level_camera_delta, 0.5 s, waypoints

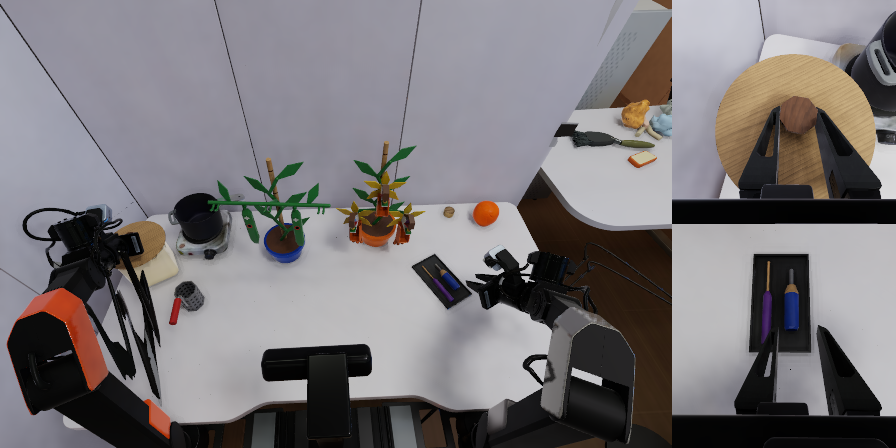R 330 721 416, -38 64 66, 87 0 50, 30. L -519 658 503, -19 58 79, 97 -1 24, 29. Camera 814, -1 77 64, 100 1 0

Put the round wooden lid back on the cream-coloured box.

R500500500500500500499 L500504501500500500487
